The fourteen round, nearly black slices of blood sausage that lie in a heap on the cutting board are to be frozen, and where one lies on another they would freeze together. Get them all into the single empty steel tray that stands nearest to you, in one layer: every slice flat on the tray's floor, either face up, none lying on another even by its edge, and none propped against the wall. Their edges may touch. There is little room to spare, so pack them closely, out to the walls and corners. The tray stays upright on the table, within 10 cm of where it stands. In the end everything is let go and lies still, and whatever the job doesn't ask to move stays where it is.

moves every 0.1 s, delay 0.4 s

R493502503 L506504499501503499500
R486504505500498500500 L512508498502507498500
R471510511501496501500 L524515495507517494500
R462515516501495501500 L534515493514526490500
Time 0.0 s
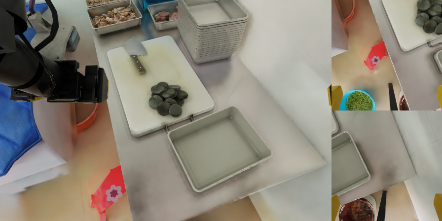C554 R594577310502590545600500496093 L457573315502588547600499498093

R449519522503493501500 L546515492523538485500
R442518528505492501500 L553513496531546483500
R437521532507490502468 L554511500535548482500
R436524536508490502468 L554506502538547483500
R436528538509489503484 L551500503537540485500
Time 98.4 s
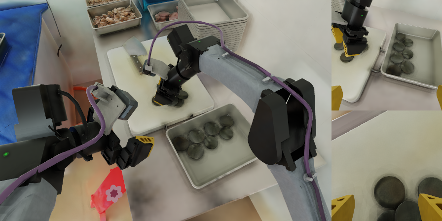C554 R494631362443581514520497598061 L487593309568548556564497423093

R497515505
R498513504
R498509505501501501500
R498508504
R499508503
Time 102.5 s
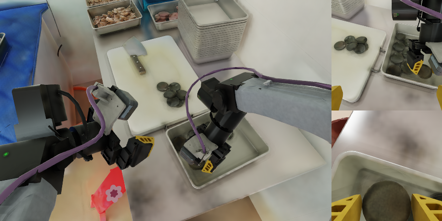C554 R521636301457583464431496573046 L487593309568548556564497423093

R501480497503499504500
R501482497502499503500
R502489496
R503496496
R503500496
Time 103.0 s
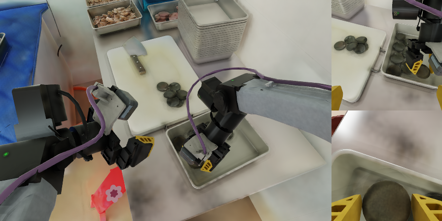C554 R520634302455583467431490572046 L487593309568548556564497423093

R502500497
hold
hold
hold
hold
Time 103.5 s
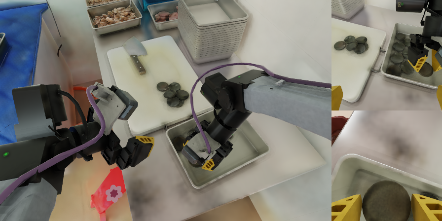C554 R520631302453582468430488571046 L487593309568548556564497423093

hold
R500507501498500499500
R501514501496500498500
R501526501494500496500
R501538500491500495500
R500541501491500495500
R498538502494499496500
R497529505498499498500
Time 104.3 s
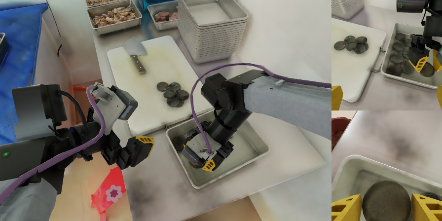C554 R521632301454582466430491571046 L487593309568548556564497423093

R496523506
R497518506
R497515505
R498514504
R499514503
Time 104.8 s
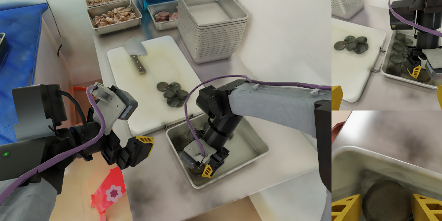C554 R521642300459581458430502572046 L487593309568548556564497423093

R499514503
R499514502
R499512502
R500507502
R500503501
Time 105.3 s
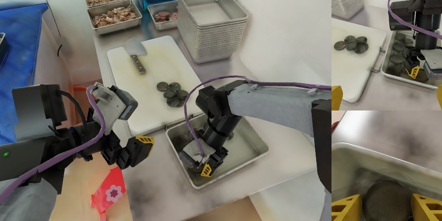C554 R521643301458581459430500572046 L487593309568548556564497423093

hold
R501501499
R502501499
R502501499
R502501499
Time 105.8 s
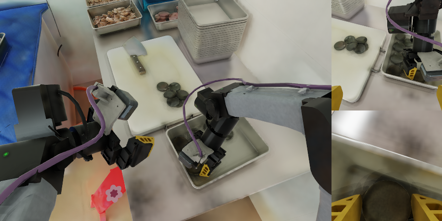C554 R520645301458581459430500572046 L487593309568548556564497423093

R502501499
R501501499
R501501499
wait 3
R498500500499501501500
R496499501500501503500
R494498502500501504500
R493498503501501505500
R493497503500501505500
R493497502500501504500
R494497501499501504514
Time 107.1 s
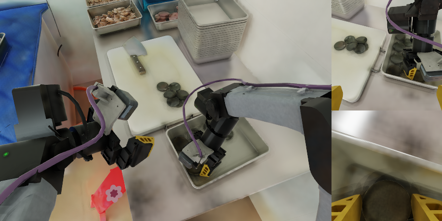C554 R521646302459581459430500571046 L487593309568548556564497423093

R494497501500501504511
R495491504501501505507
R495485506503502506500
R496472509507502507500
R496459512511502509500
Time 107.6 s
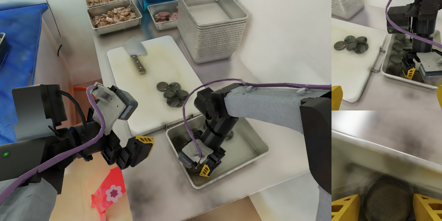C554 R520646302458581460430499571058 L487593309568548556564497423093

R495442523516507509500
R493429532520511509500
R484438553517523505500
R475451572513534501500
R472467587508544498500
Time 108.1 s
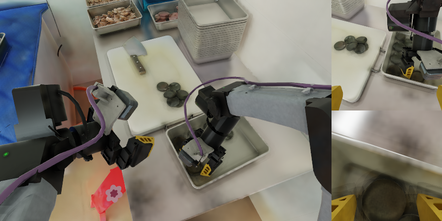C554 R520641304455582464431493572058 L487593309568548556564497423093

R472481593503550498500
R472492596499554500500
R473494596498557503500
R473488599499559508500
R472481600500561513500
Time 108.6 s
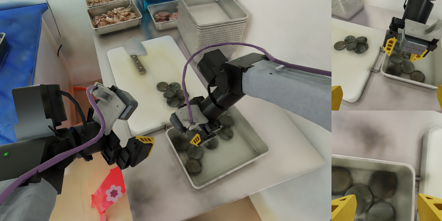C554 R512625327446584494460481590058 L487593309568548556564497423093

R473480593501558517500
R474482587501556519500
R479489570501547518500
R481494559501539517500
R487495540502526512500
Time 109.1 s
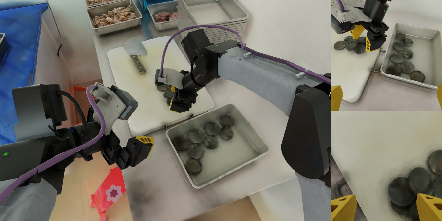C554 R504628360449583523525488596058 L487593309568548556564497423093

R489493529504517508500
R491485522507510506500
R491479520509507505500
R490476520510505505500
R490477519510504505500
